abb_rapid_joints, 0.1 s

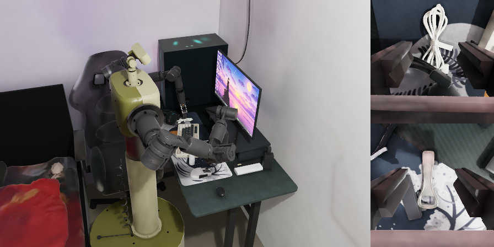R joints -38 97 45 -66 30 96 21, 470 -50 62, 16 13 -98, 43 -90 -5, 54. L joints -112 -59 126 -116 -35 105 -36, 426 430 59, 14 -2 -99, -15 -99 -1, 53. Camera -292 -1392 1320, 31 77 -56, 93 -37 0
T_ROB_R: MoveAbsJ [-38.1,97.0,45.3,-66.0,30.3,96.2,21.1], vmax, fine, tool0;
T_ROB_R: g_MoveTo 54.1;
T_ROB_L: MoveAbsJ [-112.3,-58.7,126.2,-116.1,-35.5,105.2,-36.4], vmax, fine, tool0;
T_ROB_L: g_MoveTo 53.3;

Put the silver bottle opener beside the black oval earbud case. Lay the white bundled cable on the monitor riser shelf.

T_ROB_R: MoveAbsJ [-38.0,98.4,45.6,-64.6,28.8,95.2,23.2], vmax, fine, tool0;
T_ROB_R: g_MoveTo 56.3;
T_ROB_L: g_MoveTo 55.9;
